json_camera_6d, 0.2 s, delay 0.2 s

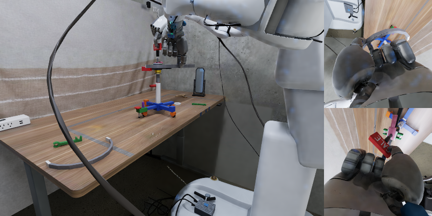R -13 -340 991, -16 87 46, 87 -10 49, 10, tips -44 -152 230, -43 -168 230, -20 -142 134, 1 -143 131, 21 -149 123. L 78 -171 739, 1 96 27, -35 -25 90, 6, tips -60 157 215, -60 171 215, -32 149 122, -11 151 120, 9 157 112. Camera 329, 0 -96 -27
{"right": {"position": [-0.013, -0.340, 0.991], "rotation": [-0.472, -0.478, 0.740, 0.867, -0.101, 0.488], "gripper": 0.010, "thumb": [-0.044, -0.152, 0.230], "index": [-0.043, -0.168, 0.230], "middle": [-0.020, -0.142, 0.134], "ring": [0.001, -0.143, 0.131], "little": [0.021, -0.149, 0.123]}, "left": {"position": [0.078, -0.171, 0.739], "rotation": [-0.936, 0.104, -0.336, -0.351, -0.253, 0.902], "gripper": 0.006, "thumb": [-0.060, 0.157, 0.215], "index": [-0.060, 0.171, 0.215], "middle": [-0.032, 0.149, 0.122], "ring": [-0.011, 0.151, 0.120], "little": [0.009, 0.157, 0.112]}}

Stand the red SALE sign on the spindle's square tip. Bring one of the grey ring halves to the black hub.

{"right": {"position": [-0.013, -0.335, 0.991], "rotation": [-0.471, -0.488, 0.735, 0.867, -0.099, 0.489], "gripper": 0.000, "thumb": [-0.044, -0.152, 0.230], "index": [-0.043, -0.168, 0.230], "middle": [-0.020, -0.142, 0.134], "ring": [0.001, -0.143, 0.131], "little": [0.021, -0.149, 0.123]}, "left": {"position": [0.078, -0.171, 0.739], "rotation": [-0.936, 0.105, -0.336, -0.352, -0.254, 0.901], "gripper": 0.000, "thumb": [-0.060, 0.157, 0.215], "index": [-0.060, 0.171, 0.215], "middle": [-0.032, 0.149, 0.122], "ring": [-0.011, 0.151, 0.120], "little": [0.009, 0.157, 0.112]}}
